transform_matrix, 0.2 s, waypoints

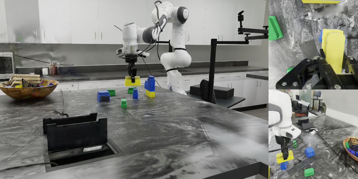R 468 -16 111, -8 2 -100, 55 84 -2, 32. Camera 1552 961 325, -73 -65 -18, -67 75 1
matrix: -0.834 0.546 -0.080 0.468 0.546 0.838 0.023 -0.016 0.079 -0.024 -0.997 0.111; gripper: 0.032

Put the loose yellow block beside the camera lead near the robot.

matrix: -0.833 0.546 -0.085 0.428 0.544 0.838 0.049 -0.051 0.098 -0.005 -0.995 0.112; gripper: 0.000
